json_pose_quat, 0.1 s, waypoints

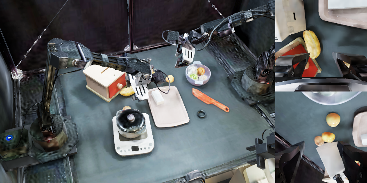R 183 -147 120, 32 34 -88, -89 43 -15, 61. L 114 99 51, 37 12 -92, -93 -2 -38, 52. Camera -664 328 965, 63 -21 -75, -31 -95 0
{"right": {"position": [0.183, -0.147, 0.120], "rotation": [0.233, -0.529, 0.814, 0.059], "gripper": 0.061}, "left": {"position": [0.114, 0.099, 0.051], "rotation": [0.177, -0.707, 0.678, -0.093], "gripper": 0.052}}

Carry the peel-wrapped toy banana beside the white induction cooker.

{"left": {"position": [0.120, 0.093, 0.060], "rotation": [0.182, -0.711, 0.673, -0.096]}}
